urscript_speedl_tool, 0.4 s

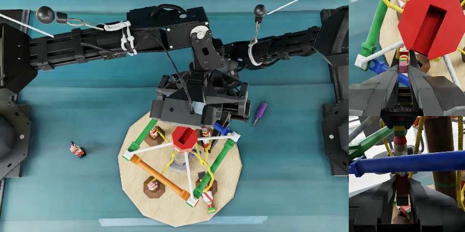R 75 638 128, -23 -5 -97, -95 24 21, 12. L 61 561 147, 11 88 -47, -95 22 21, 8. Camera 775, 1 96 28, 100 -1 0

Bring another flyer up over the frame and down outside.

speedl(in_tool([-0.003, -0.003, 0.002, 0.01, -0.01, -0.01]), a=5) # right
rq_move(162) # right
speedl(in_tool([0.001, 0.000, -0.004, 0.00, 0.00, 0.00]), a=5) # left
rq_move(249) # left
